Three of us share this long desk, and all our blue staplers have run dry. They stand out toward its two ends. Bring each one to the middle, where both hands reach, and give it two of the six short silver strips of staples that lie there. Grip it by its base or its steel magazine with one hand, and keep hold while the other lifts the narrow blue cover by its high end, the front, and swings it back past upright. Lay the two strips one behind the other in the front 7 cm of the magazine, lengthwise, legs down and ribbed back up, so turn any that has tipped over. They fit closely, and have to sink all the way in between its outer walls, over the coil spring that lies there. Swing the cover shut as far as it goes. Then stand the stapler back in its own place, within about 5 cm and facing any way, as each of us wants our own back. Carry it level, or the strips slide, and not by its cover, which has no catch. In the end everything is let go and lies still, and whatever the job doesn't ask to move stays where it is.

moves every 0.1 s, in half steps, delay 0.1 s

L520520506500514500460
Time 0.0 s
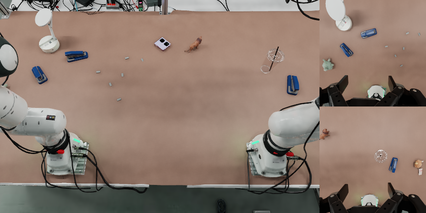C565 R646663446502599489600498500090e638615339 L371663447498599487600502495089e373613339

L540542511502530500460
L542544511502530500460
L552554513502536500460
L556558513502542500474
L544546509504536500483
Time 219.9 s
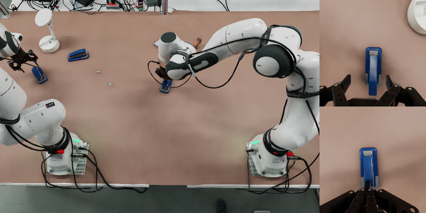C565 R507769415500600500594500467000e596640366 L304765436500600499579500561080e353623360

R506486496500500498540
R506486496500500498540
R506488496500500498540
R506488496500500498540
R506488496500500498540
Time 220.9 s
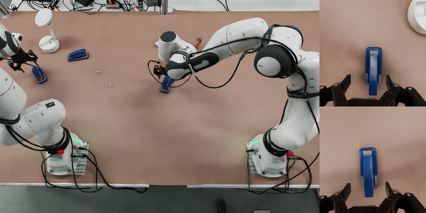C565 R507767415500600501594500467080e597639365 L304765436500600499579500561080e352623360

R502502498
R500504498
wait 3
R500502508
R500506516498498502500
R502508524
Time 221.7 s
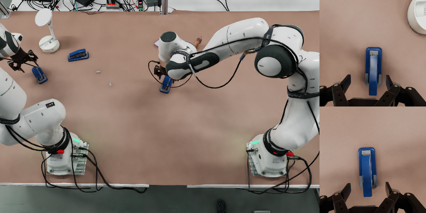C565 R508767414501600500594499467081e597639365 L304765436500600499579500561080e352623360

R502510530
R500510532498494502500 L506520504500502500500
R498512534498492502500 L510540506
R492534528498492504500 L514558508500504500500
R488552520498494504500 L514566508
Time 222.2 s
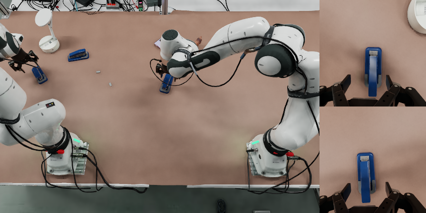C565 R510767418501600501594499467081e597639366 L304767436500600500580500560080e352623361

R484554516498494504500 L510554508
R482560512498494504500 L506546508
R482558514498494502500 L502538508
R482552516 L500532510
R480544518 L500526510
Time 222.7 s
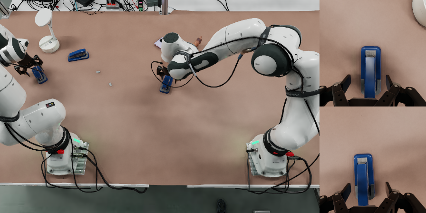C565 R511774418502600499595498467081e596642368 L306776436500600500580500560080e349627365

R478540518502494504500 L498524510
R478538518502494504500 L498524510
R478538516502496504500 L498524512
R480536514 L498524512
R480536514 L498522512
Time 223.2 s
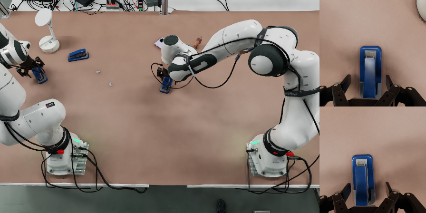C565 R511778418501600499595499468081e595644369 L306780435500600500580500560080e348629367

R480534516 L498520514
R480530516 L496516514
R480524516 L496512514
R480522516 L498508514
R480520516 L498506514
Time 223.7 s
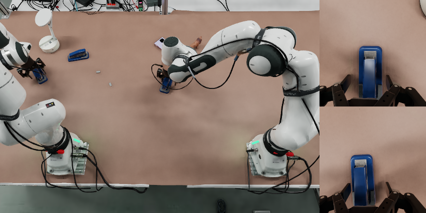C565 R511780418501600499595499468081e594646370 L306782435500600500580500560080e347630369

R482518514 L498506512
R488514508 L498506510
R492508504 L498506506
L498504502
R500496500
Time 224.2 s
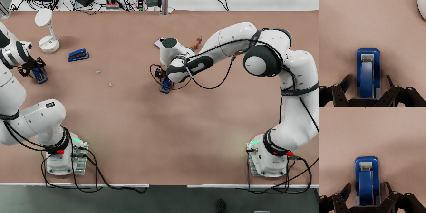C565 R508783420500600500595500469081e593649371 L306783437500600500581500559080e347631370

R504494500 L496498496
R504494498 L498496496
R506496498 L498496496
R506496498 L498496496
R506496498 L500496496
R506496498 L500496496
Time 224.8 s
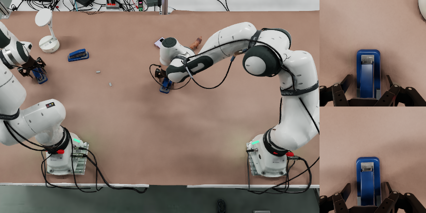C565 R508783420500600500595500469081e593649371 L306783437500600500581500559080e347631370

R504496498 L502496498
R504496496 L502496498
R504496496 L502496498
R504496496 L500496498
R504496496 L500496498
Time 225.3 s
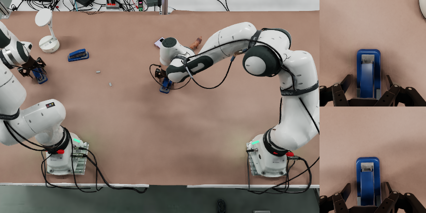C565 R508783420500600500595500469081e593649371 L306783437500600499581500559080e347631370

R504496496 L500496498
R504496496 L500496498
R504496496
R504498498
hold
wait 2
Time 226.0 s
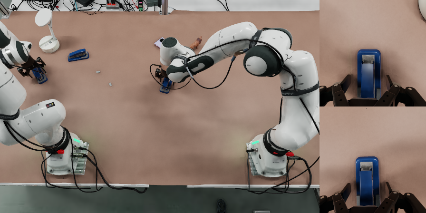C565 R509782420500600500595500469081e593648371 L306783437500600500581500559080e347631370

hold
R500500500500500500460 L502500498500500500460
R500500500500500500460 L502500498500500500460
R500500500500500500460 L502500498500500500460
R500500500500500500460 L502500498500500500460
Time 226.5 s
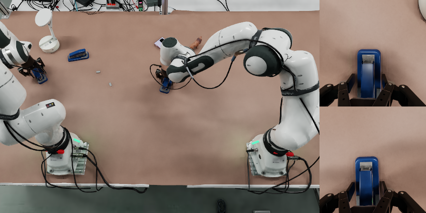C565 R509782420500600500595500469060e593648371 L306783437500600500581500559060e347631370

R500500500498500500460 L502502498500500500460
R500500500498500500460 L502502498500500500460
R500500500498500500460 L502502498500500500460
hold
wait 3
R508476500500496500490
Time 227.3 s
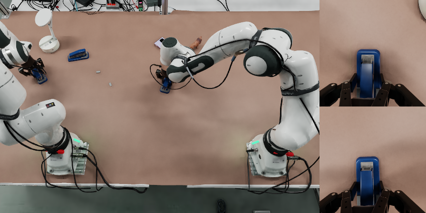C565 R509782420500600500595500469055e593648371 L306783437500600499581500559055e347631370

R514452500500492500490
R534436496500490500490
R554424489500490502490
R550436485500492502490
R566454481 L506486500502504500490
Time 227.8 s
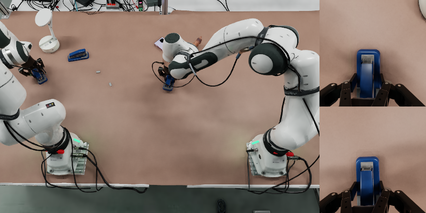C565 R514776421501600500597499474055e597643370 L306783437500600499581500559055e347631370

R576472477 L510470500502506500490
R586484475 L514454500502508500490
R562488479 L512454504502508500490
R564488481502502506490 L524448506502510500490
R566486481502502506490 L536446505500512500490
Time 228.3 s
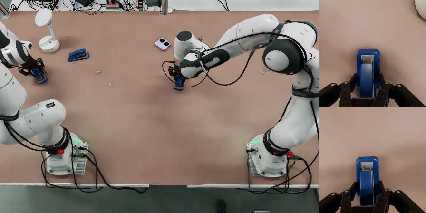C565 R529773419503600499597497476055e605635366 L308780436500600499581501558055e349629367

R574484481502500506490 L546444503500514498490
R558484483504500506490 L538452505500510498490
R562482483504500506490 L552462503502508500490
R564482483504502508490 L566470501502508500490
R574482483504502508490 L584478501502506500490
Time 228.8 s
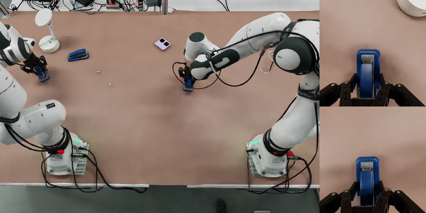C565 R543773417503600498597497475055e611630362 L316774435500600499584501554055e354624363

R556482487504500506490 L568480505
R562482487506500506490 L568480507
R564480485506500506490 L570480507504504502490
R572482485506500506490 L580480507504504502490
R556482489506502506490 L562480509504504500490
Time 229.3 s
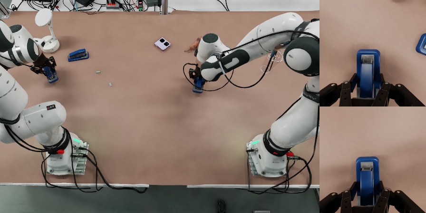C565 R558773415502600497597497475055e617625358 L331774434500600498586501552055e359622361

R560480489506502506490 L566480509506504500490
R564480489506500506490 L570480509506504500490
R574480489506500504490 L582480509506504502490
R556480493508500504490 L566480509
R560480495508502504490 L570478511
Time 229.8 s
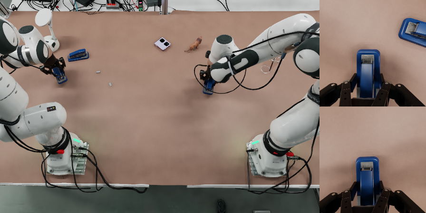C565 R572773412502600496597497475055e622621353 L345774432500600498587501550055e363620359

R564480495508500506490 L572478511
R576480495508500504490 L580480511504504500490
R560480499508500504490 L564480513504504500490
R564480499510502504490 L568480513506504500490
R566480499510502504490 L572480511506504500490
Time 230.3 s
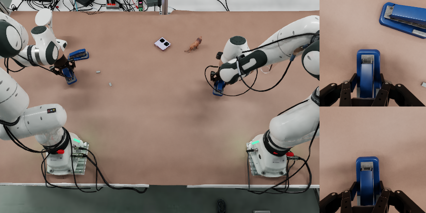C565 R586773410501600496597498474055e626619348 L359773431500600497588501548055e368619357

R578482497510500504490 L582480511506504500490
R560482501508500502490 L566480511
R564480501510500502490 L570480513
R568480503510500502490 L574480513506504502490
R578480501510500502490 L584480513506504502490
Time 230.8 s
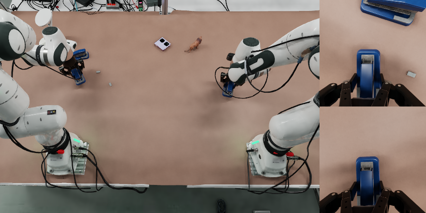C565 R600773407501600496597498474055e629617343 L373773430500600498588501547055e371618356

R562480503510502502490 L568480515
R566480503510502502490 L572480515
R568480503510500502490 L576480515504504500490
R580480503510500502490 L586480513
R562480505510500502490 L570480515
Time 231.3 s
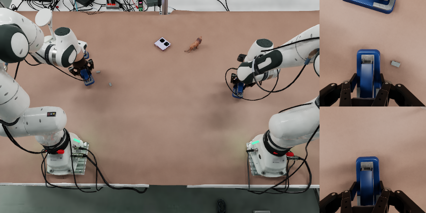C565 R615773405501600496596498474055e632615339 L387773429500600498589501545055e375618356

R566480505510500502490 L574480515
R568480505510500502490 L578480517504504500490
R580482505510500502490 L588480519
R562482507510502502490 L574482523
R566482507510502500490 L578482523
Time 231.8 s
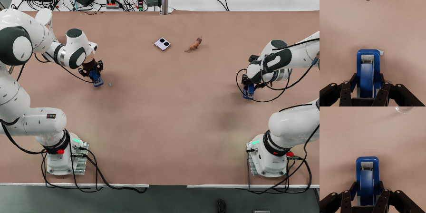C565 R629772403500600496596499473055e635615336 L401772427499600499590501544055e378618356

R570482505510500500490 L584484523502504498490
R582482505510500500490 L594488523
R566482507510500500490 L578490523
R570482507510500498490 L584494523
R574482509510498498490 L590496525498504498490
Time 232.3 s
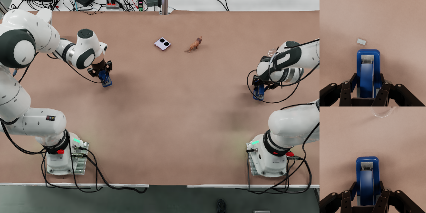C565 R643772401499600496596500472055e638614335 L415771425499600500591500542055e381618355

R586482507510498498490 L602498525
R570482509510498496490 L586498525
R576482511510498496490 L592498525498504498490
R580482513508496496490 L594498523
R592484515508496496490 L606498522
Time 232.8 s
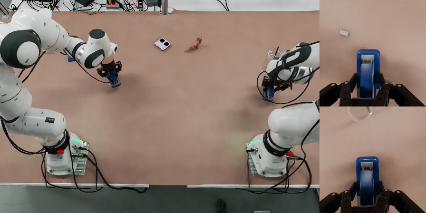C565 R656772400498600497596501471055e641614334 L428771425499600500592501540055e385620358

R576484517508496496490 L588498523
R580486525508496494490 L594498523500504498490
R584488533506496494490 L596498523
R597492537504496494490 L608498520
R583496535502496494490 L590498521
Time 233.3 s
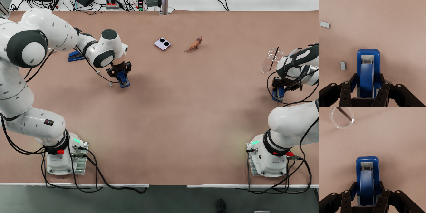C565 R670770399498600499596502472055e643614334 L442771424499600501592500539055e389622361

R585504545500496496490 L596498521498504498490
R585510555500494496490 L598500521
R593512567500494496490 L610500520
R575512559 L592500521
R573518561 L596500519498502498490
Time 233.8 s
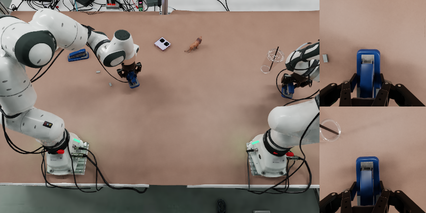C565 R683769404499600501597501474055e646616338 L457771423499600501593500537055e394625364

R569522565 L600500519
R573522571500496498490 L610500516498504498490e548538529
R561520561 L594498517e542534525
R557530547 L596500517
R549540537 L600502519
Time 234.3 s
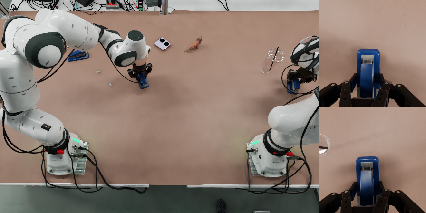C565 R693772412499600500597501476055e650619348 L471771422499600501594500534055e400629367

R546546531 L608502518498502498490
R540538529 L590502521
R530534530 L592508521
R522528530 L592512521
R516524530 L594512521498502500490
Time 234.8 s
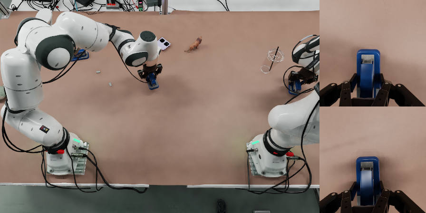C565 R698777413498600499597502476055e653622355 L485771421500600500594500533055e406634369

R514518530504500496490 L576510521
R514516528504500496490 L564520521
R516514528504500496490 L552528523
R516514528504500496490 L546532523
R516514528504500494490 L542530521
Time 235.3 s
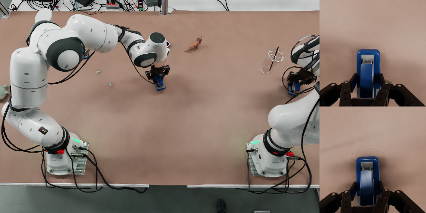C565 R698779413498600498597502476055e654623357 L495774421500600500595500532055e412639371

R516514528504500494490 L538522519
R516514526504500496490 L532518520
R514514526504500496490 L526516520
R516514528504500496490 L522514520
R516514528504498496490 L522514520
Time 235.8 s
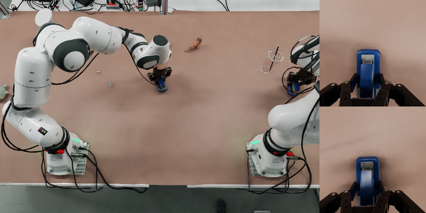C565 R698780413498600498597502476055e654624358 L497779421499600499595501532055e414643373

R516514528506498496490 L524514520
R516516526506500496490 L524512520
R516516526504500494490 L526512520
R516516524504500494490 L526510520
R514516526504500494490 L526510520
